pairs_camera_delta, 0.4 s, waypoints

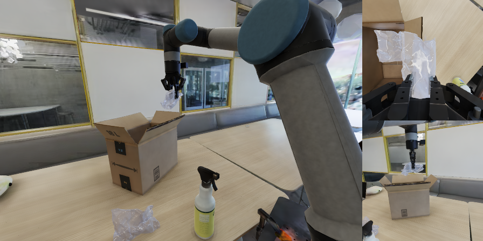R -36 -126 721, 4 97 22, 88 8 -47, 20. Camera 503, -2 -97 -23

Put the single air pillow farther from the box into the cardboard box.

position x=-11 y=-4 z=+4 rotation rx=+0.0 ry=-0.5 rz=-0.1 grip=-20
